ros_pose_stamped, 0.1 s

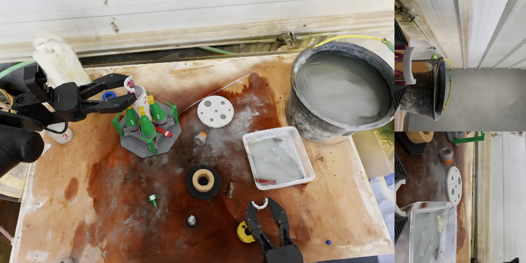R 269 -183 52, 96 13 -26, 14 -99 0, 45. L 544 135 226, 19 -98 2, -98 -19 2, 45. Camera 155 -5 761, 44 -3 -90, -7 -100 0
right_pose: {position: {x: 0.2689, y: -0.1830, z: 0.0518}, orientation: {x: -0.791, y: -0.054, z: -0.608, w: 0.043}}
right_gripper: {position: 0.0455}
left_pose: {position: {x: 0.5438, y: 0.1352, z: 0.2260}, orientation: {x: 0.544, y: -0.441, z: 0.546, w: 0.460}}
left_gripper: {position: 0.0455}

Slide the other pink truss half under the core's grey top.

right_pose: {position: {x: 0.2660, y: -0.1826, z: 0.0949}, orientation: {x: -0.788, y: -0.067, z: -0.611, w: 0.042}}
right_gripper: {position: 0.0000}
left_pose: {position: {x: 0.5439, y: 0.1352, z: 0.2261}, orientation: {x: 0.544, y: -0.441, z: 0.546, w: 0.460}}
left_gripper: {position: 0.0000}
